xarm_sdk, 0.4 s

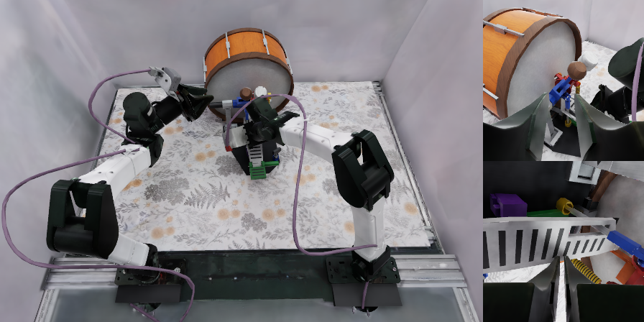R 445 -18 90, 49 34 -80, 76 29 58, 3. L 422 134 300, 64 -76 13, -77 -64 0, 29. Camera -126 23 853, 51 2 -86, 0 -100 -2
right.set_servo_cartesian([445.4, -17.7, 90.4, 144.1, -6.5, 115.8])
right.set_gripper_position(31)
left.set_servo_cartesian([422.1, 133.8, 300.3, 2.2, -82.6, 127.6])
left.set_gripper_position(283)

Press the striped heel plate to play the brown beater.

right.set_servo_cartesian([373.0, -22.9, 100.3, 153.4, -10.6, 107.3])
right.set_gripper_position(38)
left.set_servo_cartesian([422.1, 133.8, 300.3, 2.6, -82.7, 127.2])
left.set_gripper_position(288)
